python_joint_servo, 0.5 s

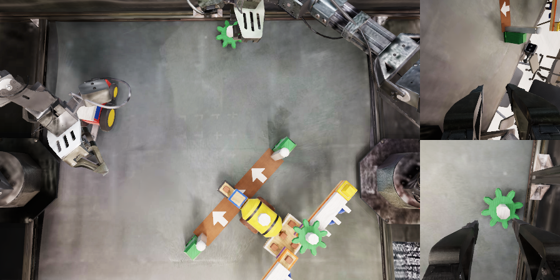R joints -46 33 -22 11 71 -52, 357 -63 93, -4 23 -97, 100 8 -2, 41. L joints 41 -24 43 -45 74 12, 29 209 188, -51 -47 -72, -55 -46 69, 29. Camera -6 -8 861, 12 1 -99, 0 -100 -1
right.servo_j([-0.796, 0.573, -0.378, 0.194, 1.232, -0.902])
right.gripper.move(0.041)
left.servo_j([0.717, -0.424, 0.743, -0.788, 1.292, 0.218])
left.gripper.move(0.029)

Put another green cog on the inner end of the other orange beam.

right.servo_j([-0.819, 0.580, -0.395, 0.212, 1.212, -0.927])
right.gripper.move(0.042)
left.servo_j([0.715, -0.407, 0.754, -0.789, 1.295, 0.218])
left.gripper.move(0.030)
